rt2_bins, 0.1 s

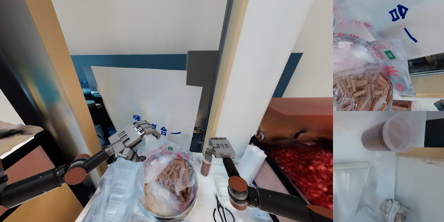R 648 -303 249, 7 -6 -100, -75 66 -10, 86, tips -100 -50 144, -129 -155 145, -101 -171 142, -72 -185 139. L 538 111 421, 39 -21 -89, 85 -30 44, 97, tips -102 50 143, -132 166 143, -101 179 142, -70 191 140. Base. Camera 116 -1 846, 90 1 -44, 0 -100 -1

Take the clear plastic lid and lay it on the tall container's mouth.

0 126 128 133 128 128 128 95 128 128 128 128 128 128 128 128 128 128 128 128 128 128 128 128 128 128 78 128 128 128 128 128 128 128 128 128 128 128 128 128 128 128
